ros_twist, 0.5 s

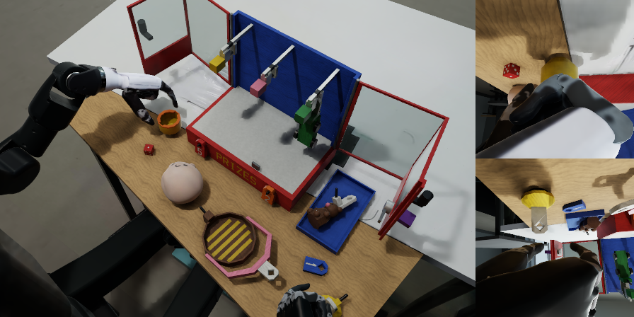R 379 -327 94, 84 -2 -55, 6 100 6, 38, tips -22 103 165, -24 160 181, -27 98 112, -47 103 114, -63 103 107. L 488 218 54, -4 -77 -64, 100 -5 0, 65, tips 48 97 159, 49 182 162, 42 111 102, 62 113 95, 78 117 89. Camera 156 -340 821, 40 37 -84, 68 -74 0

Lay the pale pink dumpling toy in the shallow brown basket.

right_twist: {linear: {x: 0.031, y: 0.075, z: -0.008}, angular: {x: 0.11, y: 0.20, z: -0.09}}
right_gripper: {position: 0.028}
right_thumb: {thumb_x: 0.000, thumb_y: 0.000, thumb_z: 0.000}
right_index: {index_x: 0.001, index_y: -0.008, index_z: 0.000}
right_middle: {middle_x: 0.000, middle_y: 0.000, middle_z: 0.000}
right_ring: {ring_x: 0.000, ring_y: 0.000, ring_z: 0.000}
right_little: {little_x: 0.000, little_y: 0.000, little_z: 0.000}
left_twist: {linear: {x: -0.005, y: 0.006, z: 0.027}, angular: {x: 0.00, y: -0.02, z: 0.00}}
left_gripper: {position: 0.071}
left_thumb: {thumb_x: 0.000, thumb_y: 0.000, thumb_z: 0.000}
left_index: {index_x: 0.000, index_y: 0.000, index_z: 0.000}
left_middle: {middle_x: 0.000, middle_y: 0.000, middle_z: 0.000}
left_ring: {ring_x: 0.000, ring_y: 0.000, ring_z: 0.000}
left_little: {little_x: 0.000, little_y: 0.000, little_z: 0.000}
